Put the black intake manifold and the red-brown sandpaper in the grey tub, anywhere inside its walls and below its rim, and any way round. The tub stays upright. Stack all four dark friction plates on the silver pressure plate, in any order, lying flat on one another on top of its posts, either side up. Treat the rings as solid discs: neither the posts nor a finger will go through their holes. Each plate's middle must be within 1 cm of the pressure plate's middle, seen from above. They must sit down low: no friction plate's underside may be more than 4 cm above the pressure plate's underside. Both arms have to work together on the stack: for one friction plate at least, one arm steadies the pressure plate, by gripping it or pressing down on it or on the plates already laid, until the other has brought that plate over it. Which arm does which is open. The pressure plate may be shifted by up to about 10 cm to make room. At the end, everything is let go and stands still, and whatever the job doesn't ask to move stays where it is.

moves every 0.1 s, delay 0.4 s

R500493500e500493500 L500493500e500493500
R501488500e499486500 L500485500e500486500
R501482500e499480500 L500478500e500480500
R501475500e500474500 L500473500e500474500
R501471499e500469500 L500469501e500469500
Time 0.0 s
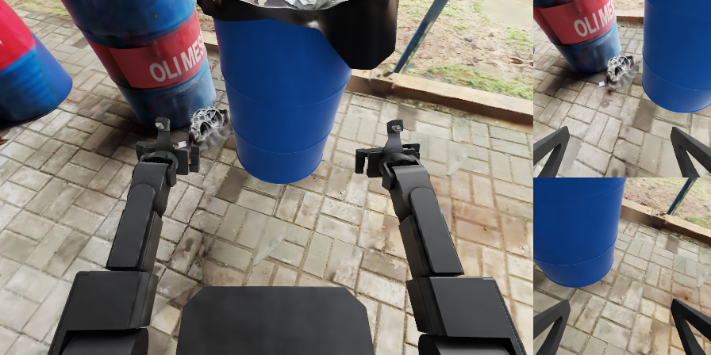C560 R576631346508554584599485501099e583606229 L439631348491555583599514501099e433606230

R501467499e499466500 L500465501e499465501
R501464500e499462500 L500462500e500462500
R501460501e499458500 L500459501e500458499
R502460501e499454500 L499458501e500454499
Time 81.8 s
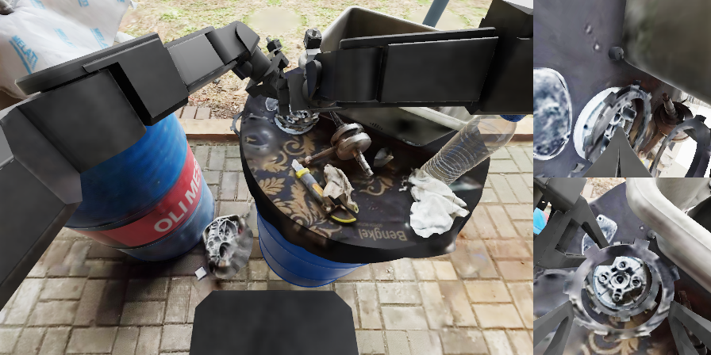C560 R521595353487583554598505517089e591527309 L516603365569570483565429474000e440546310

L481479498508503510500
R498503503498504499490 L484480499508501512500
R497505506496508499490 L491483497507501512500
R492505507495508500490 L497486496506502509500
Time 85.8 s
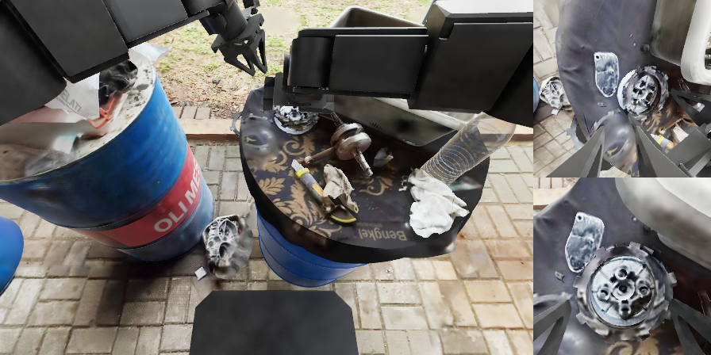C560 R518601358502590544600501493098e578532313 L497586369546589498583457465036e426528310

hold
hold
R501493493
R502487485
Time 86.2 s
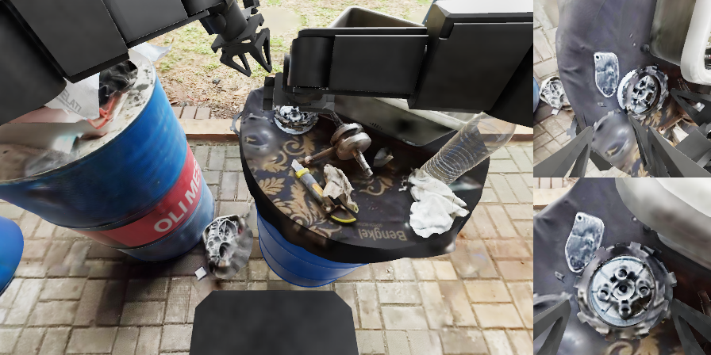C560 R518601358502590544600501493098e578532313 L497586369546589498583457465053e426528310

R505480478500492501500 L495509490501500506500
R513475477501487501500 L491519479502500511500
R522474484502489499500 L492520475502502511500
R522475484501489498500 L496519475502502511500
R522477479501488498500 L496520476503501512500
R525477479501489498500 L497519475502502511500
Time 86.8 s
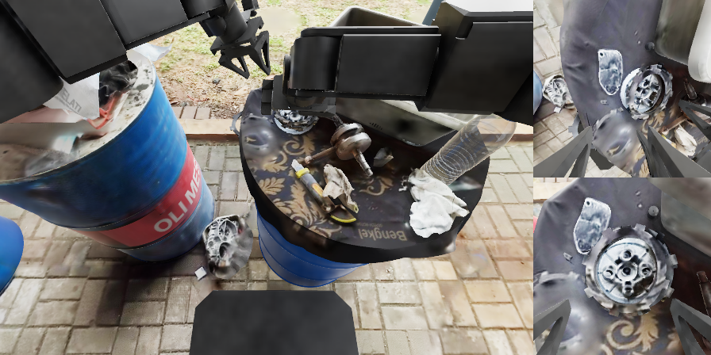C560 R518598351498590543600502499098e581530312 L496588367541591499586461466053e426528310

R530481480500491498500 L497517477501502511500
R531484480500493498500 L498516479502501512500
R532486482500495499500 L501514480502501511500
R522490489501496499500 L506508485501503506500
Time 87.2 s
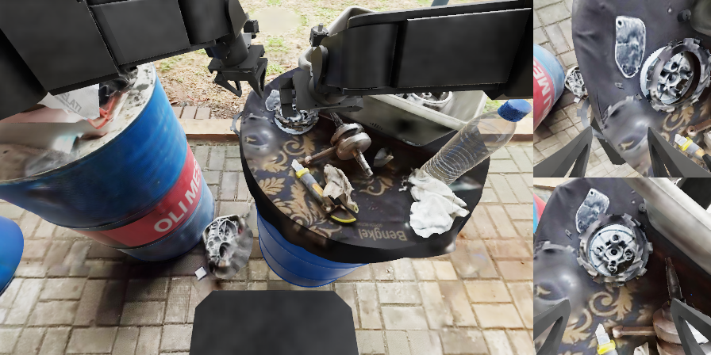C560 R525589344492590542599502514098e593520309 L492595359525597503591478466053e423527309

R519491492501497499500 L509508493501503503500
R517492491500497499500 L509510497501502503500
R519491492500498499500 L509512497501502503500
R517492495 L508511498
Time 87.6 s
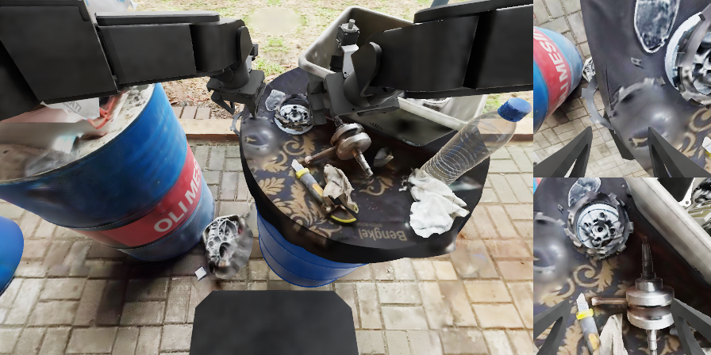C560 R536585336489591540597501523098e605513303 L488601351509599505594493468053e424527310

R513493496501498499500 L507510497
R511494496 L506511496500501502500
R512494497 L506510497
R511494497501499499500 L508509497
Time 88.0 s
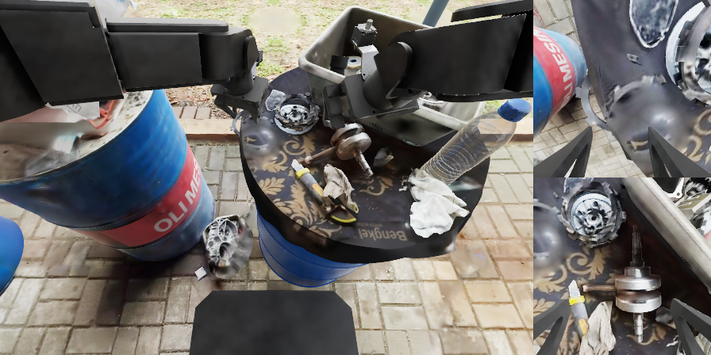C560 R541583333488592538596502527098e610509299 L489603351506600507594497466053e426528310

R511493497 L507509498500501501500
R511493497501499499500 L506510498
R507495498 L506507499
R506496500 L505505499
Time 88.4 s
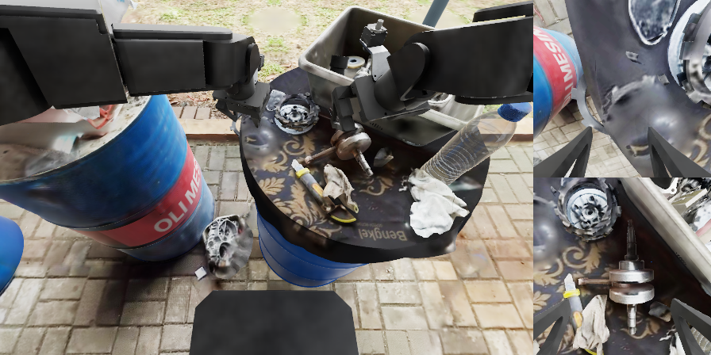C560 R543582331487592538596502529098e613508296 L490605350505600507594498466053e427529310

R504496501 L505504500
R505496501 L505504500
R504496501 L505504500
R505496501 L505504500
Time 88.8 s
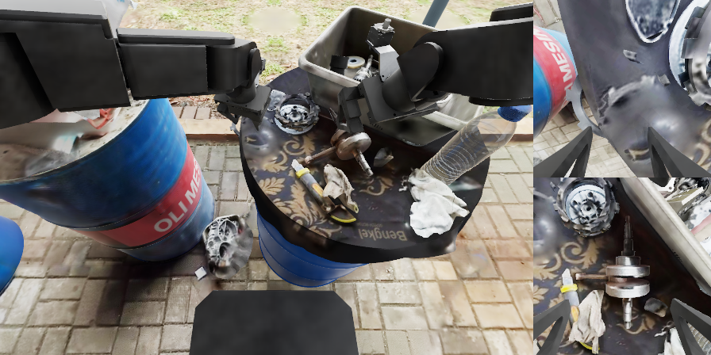C560 R545581330487592538595501531098e615506294 L490607349504600507594498465053e428530311

R503497501 L505503499
R502498500 L502502500
hold
hold
hold
